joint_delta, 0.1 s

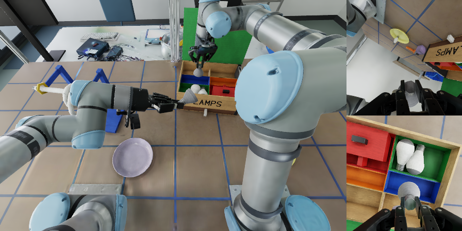R joints 98 -59 69 -99 -90 -178, 678 -126 217, 0 0 -100, -12 99 0, 22. L joints -90 -71 -140 -40 22 -142, 329 -10 326, 13 -93 -35, 83 29 -47, 23. Camera 1 -5 750, 55 3 -83, 1 -100 -2

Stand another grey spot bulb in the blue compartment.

R500506527467500500478 L500500500500500500477
